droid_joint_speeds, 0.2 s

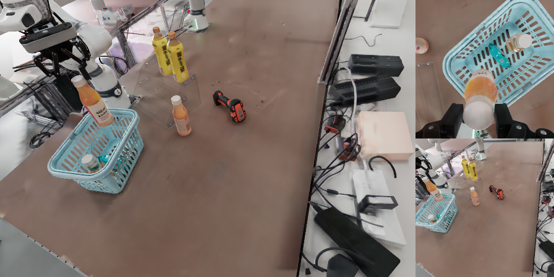R joints -7 -49 -28 -138 -21 93 4, 225 -241 371, -1 1 -100, -47 -88 -1, 39. Camera 874 -607 718, -33 57 -75, 92 38 -11

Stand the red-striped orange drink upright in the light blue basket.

[-0.19, -0.25, -0.31, -0.70, -0.35, 0.48, -0.16, 0.99]
